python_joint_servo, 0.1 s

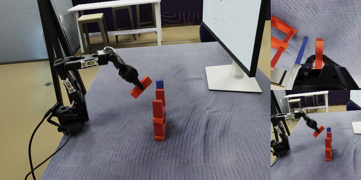R joints -25 -13 16 56 -73, 225 101 113, 46 22 -86, -61 78 -13, 14. Camera 385 -541 483, -23 84 -50, 97 20 -12
arm.servo_j([-0.444, -0.227, 0.282, 0.983, -1.273])
arm.gripper.move(0.014)

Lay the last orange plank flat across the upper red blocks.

arm.servo_j([-0.320, -0.496, 0.476, 0.796, -0.877])
arm.gripper.move(0.000)
